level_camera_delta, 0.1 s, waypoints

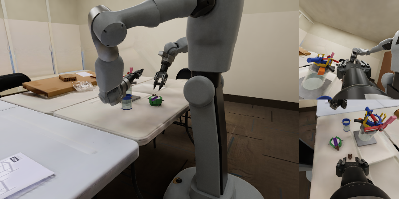R 47 308 1273, -35 86 -36, -72 0 69, 45. L -55 162 1119, 42 -23 88, 79 -37 -48, 32. Camera 371, 0 29 96, 100 0 0

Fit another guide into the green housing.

R500500500498500500501 L497497501503498496500
